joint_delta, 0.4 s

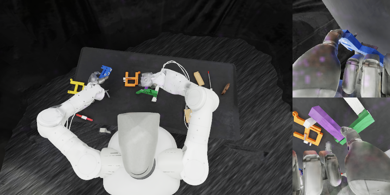R joints 106 -12 -53 74 -106 -23 18, 494 -19 123, 26 -3 -96, -25 -97 -4, 39, tips -48 -72 200, -45 -120 200, -24 -78 98, -3 -82 92, 18 -87 80. L joints 91 -54 -36 89 -21 -43 -24, 563 290 106, 51 -46 -72, 39 88 -29, 51, tips -50 64 199, -50 126 200, -25 75 101, -5 78 96, 15 80 86. Camera 42 -27 1288, 30 1 -96, 2 -100 -1

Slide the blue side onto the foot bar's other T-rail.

R500500500500500500500503t500500500i500501500r500500500 L548479469547525516525454l500500500
